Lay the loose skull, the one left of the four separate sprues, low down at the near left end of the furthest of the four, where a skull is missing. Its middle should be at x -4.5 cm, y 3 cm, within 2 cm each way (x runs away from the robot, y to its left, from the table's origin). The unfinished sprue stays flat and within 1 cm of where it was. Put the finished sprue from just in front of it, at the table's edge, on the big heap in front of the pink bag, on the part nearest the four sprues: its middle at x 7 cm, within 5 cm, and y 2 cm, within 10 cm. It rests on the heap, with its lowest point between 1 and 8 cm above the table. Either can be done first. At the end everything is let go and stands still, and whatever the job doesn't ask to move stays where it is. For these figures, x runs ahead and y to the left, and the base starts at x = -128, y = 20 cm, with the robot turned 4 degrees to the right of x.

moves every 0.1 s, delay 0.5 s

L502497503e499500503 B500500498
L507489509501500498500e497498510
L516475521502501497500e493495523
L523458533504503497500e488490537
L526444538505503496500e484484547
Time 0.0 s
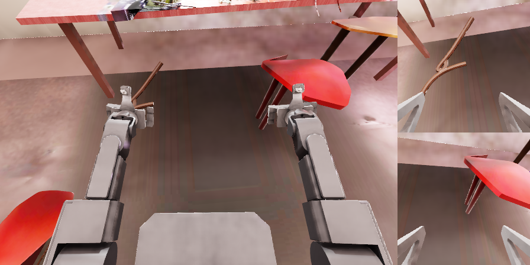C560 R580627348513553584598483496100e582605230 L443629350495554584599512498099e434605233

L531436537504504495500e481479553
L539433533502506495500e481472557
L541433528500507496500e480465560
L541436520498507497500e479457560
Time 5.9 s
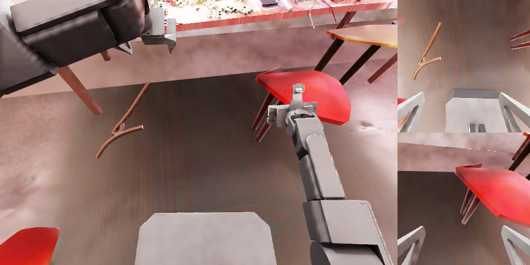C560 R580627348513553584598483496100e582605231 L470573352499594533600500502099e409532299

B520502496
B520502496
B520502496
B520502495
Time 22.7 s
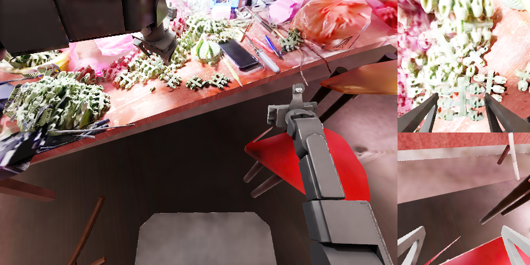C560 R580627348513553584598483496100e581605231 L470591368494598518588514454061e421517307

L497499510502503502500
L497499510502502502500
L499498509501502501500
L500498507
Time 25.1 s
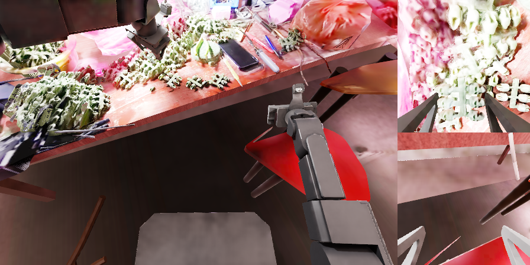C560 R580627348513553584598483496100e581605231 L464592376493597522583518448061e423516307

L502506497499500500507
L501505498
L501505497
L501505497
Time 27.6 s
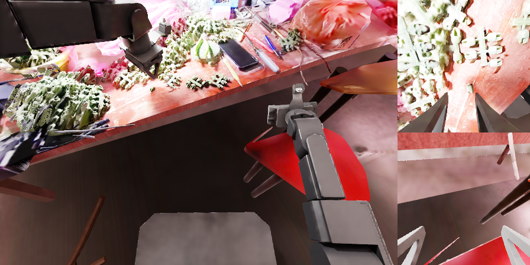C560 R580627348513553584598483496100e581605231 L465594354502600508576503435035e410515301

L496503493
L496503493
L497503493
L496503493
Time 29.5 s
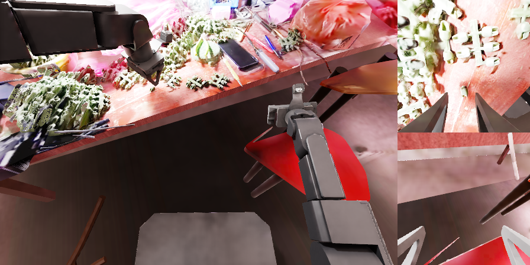C560 R580627348513553584598483496100e581605231 L465599351503600506575501434035e410516301

L496512496
L497508496
L497507496499499500495
L497507496499499500495
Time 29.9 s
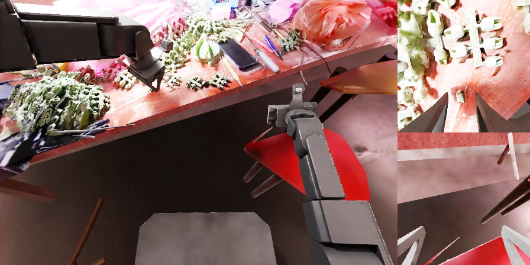C560 R580627348513553584598483496100e581605231 L465604349504600505575501433035e410519301

L497507496499499500492
L497507495499499500492
L497507495498500500492
L497507494498500500492
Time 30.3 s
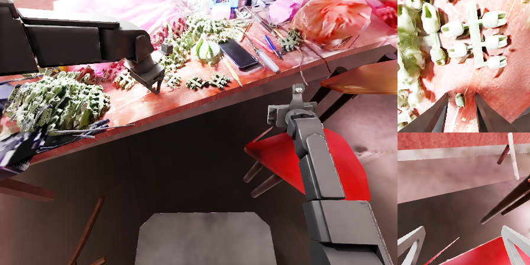C560 R580627348513553584598483496100e581605231 L465605349504600505574501433033e411520301

L496507496499499501492
L496507495498499501492
L496507495498499500493
L497507495498499500495
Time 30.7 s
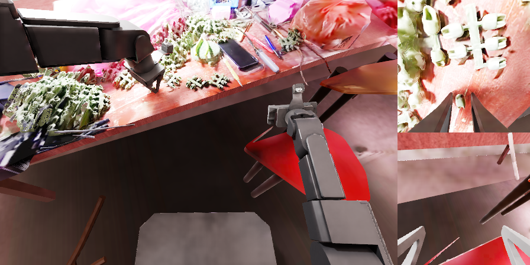C560 R580627348513553584598483496100e581605231 L465605349504600506574501433022e410520301

L497507495498499500495
L497507496499499500495
L496507495498499500495
L496497495498499501506
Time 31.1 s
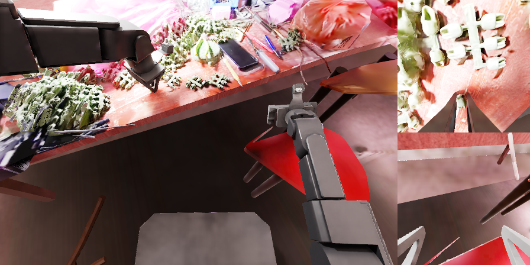C560 R580627348513553584598483496100e581605231 L465605349504600506574501433011e410520301

L496488495498500500500
L503474499499503499500
L506463505500505499500
L512473509501507499500
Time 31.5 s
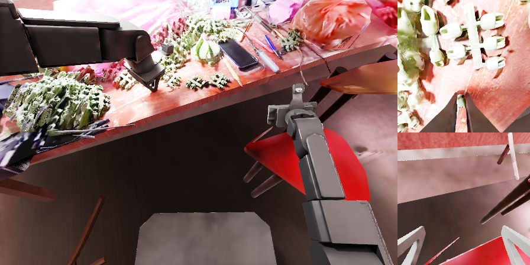C560 R580627348513553584598483496100e581605231 L465605349504600506574501433011e410520301

L517490509501508498500
L518502507499507499500
L513504508499505500500
L506504506
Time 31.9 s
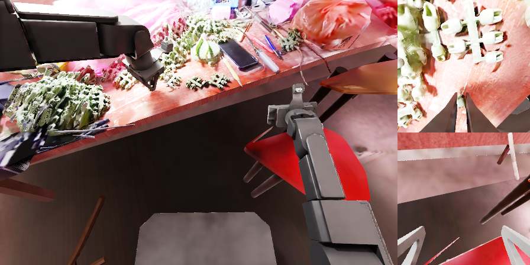C560 R580627348513553584598483496100e581605231 L464601349502600503573501432011e411518301

L501507502
L500510498499501499500
L501512496
L501513497
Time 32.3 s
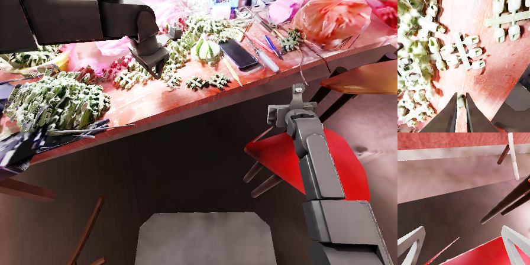C560 R580627348513553584598483496100e581605231 L471594353504600504564501423011e414514303

L501512498
L502510497
L502507496
L502505496
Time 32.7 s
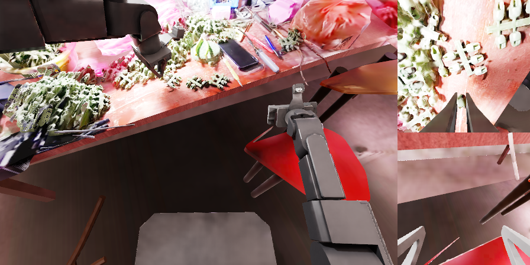C560 R580627348513553584598483496100e581605231 L471596354504600505563501422011e416514304

L501505497
L501505496
L501505497
L501505497
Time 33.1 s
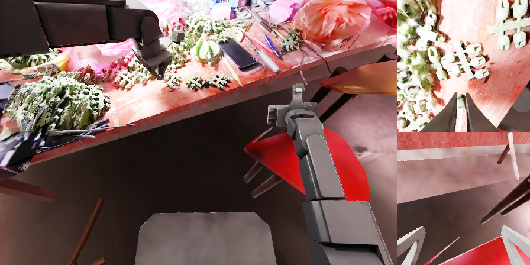C560 R580627348513553584598483496100e581605231 L471598354505600505563501422011e416516304

L501505496
L501505496
L502505496
L502505496
L502505496
L502505496
L502505496
L501504497
L501502498
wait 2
L499505501
L497510503
L496512503
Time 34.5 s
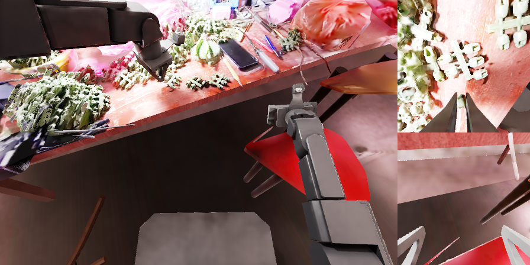C560 R580627348513553584598483496100e581605231 L471599354505600504563500422011e416517304

L496511502
L498509501
L499509501
L499509500
L498509500
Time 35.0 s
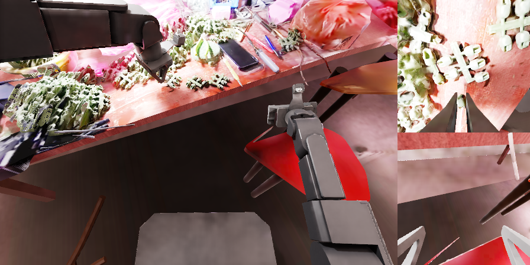C560 R580627348513553584598483496100e581605231 L471601354505600504563500422011e417518305

L498506500500500501514
L498503500500500501511
L498503500500500501507
L500500500 B500500500
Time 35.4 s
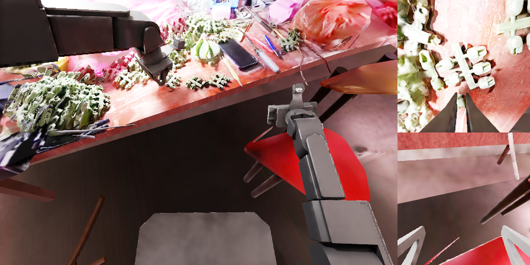C560 R580627348513553584598483496100e581605231 L471604354505600504563500422011e418519305

L500500500
hold
hold
hold
